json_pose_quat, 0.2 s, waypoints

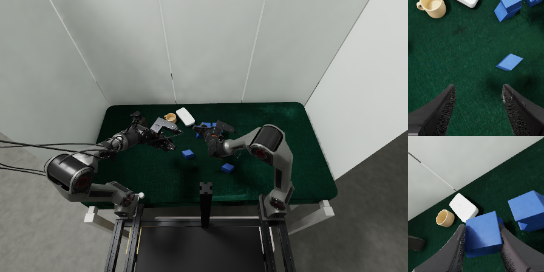R 354 -19 134, 86 22 -46, -7 -84 -53, 38. L 247 167 157, 41 -19 -89, -44 -90 -1, 59. Camera -242 -12 941, 56 0 -83, 0 -100 0
{"right": {"position": [0.354, -0.019, 0.134], "rotation": [0.223, -0.837, 0.167, -0.472], "gripper": 0.038}, "left": {"position": [0.247, 0.167, 0.157], "rotation": [0.048, 0.946, -0.223, 0.229], "gripper": 0.059}}

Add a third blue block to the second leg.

{"right": {"position": [0.360, 0.002, 0.123], "rotation": [0.186, -0.823, 0.118, -0.524], "gripper": 0.027}, "left": {"rotation": [0.046, 0.945, -0.229, 0.230], "gripper": 0.060}}
